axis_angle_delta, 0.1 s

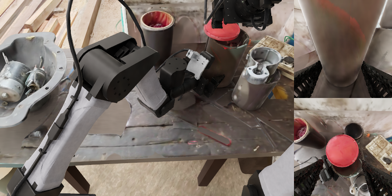R 438 -219 219, 59 6 -80, 9 -100 -1, 93. L 424 -200 55, 60 -80 -9, -80 -60 1, 91. Camera -85 -8 548, 62 3 -79, 3 -100 -1

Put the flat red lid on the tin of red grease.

right position: -0.5 0.0 -1.7; rotation: -0.22 0.97 0.01 3.5; gripper: 9.4
left position: 0.0 0.0 -0.3; gripper: 8.0
